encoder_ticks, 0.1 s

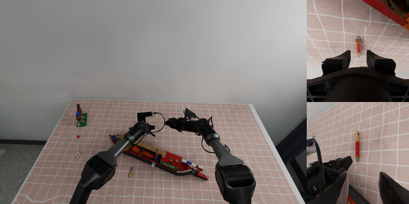R joints 8 114 -88 58 39 -23, 507 -109 162, 49 62 -61, 10 -73 -67, 36. L joints -30 139 -121 25 51 -50, 540 51 67, 55 6 -83, -12 99 -1, 33. Camera -43 -37 890, 70 2 -71, 3 -100 0
2140,3349,1045,2703,2493,1782,36,1706,3629,666,2329,2628,1479,33

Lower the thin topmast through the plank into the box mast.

2137,3339,1049,2708,2492,1785,36,1704,3651,651,2338,2627,1462,34
